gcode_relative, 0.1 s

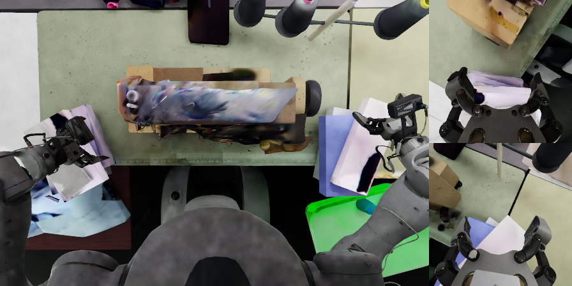R 358 -455 200, 75 29 -60, 37 -93 2, 121. L 261 359 189, 31 -44 -84, -85 -52 -5, 121. Camera 298 -2 938, -7 1 -100, -1 -100 -1

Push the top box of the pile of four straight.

T2 G91 G1 X-0.8 Y-0.9 Z-1.8 A0.3 B0.2 C-0.2 S120.6
